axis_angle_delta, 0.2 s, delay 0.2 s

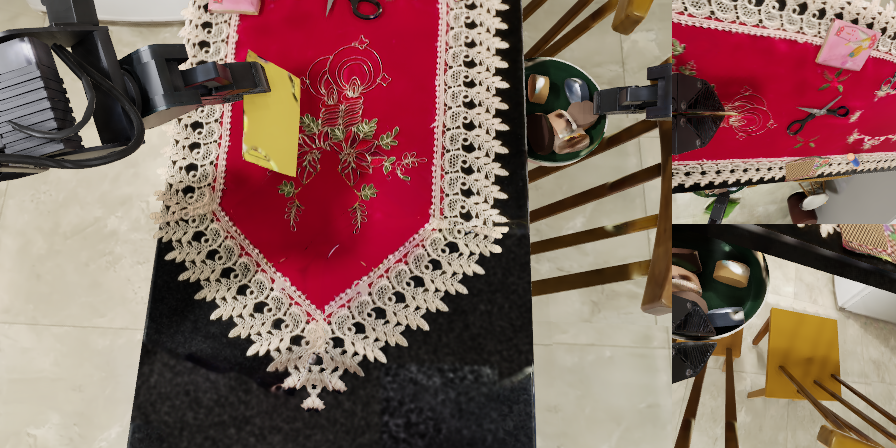R 569 -280 -41, 38 32 -87, 13 -95 -29, 6. L 519 119 99, 46 -55 -69, -2 -78 62, 1. Camera 148 5 720, 33 5 -94, 2 -100 -4

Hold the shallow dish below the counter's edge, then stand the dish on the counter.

right position: 0.0 0.0 0.0; rotation: 0.81 -0.59 0.09 0.1; gripper: 0.0
left position: -1.2 5.1 -0.2; rotation: -0.02 0.01 1.00 1.0; gripper: 0.0
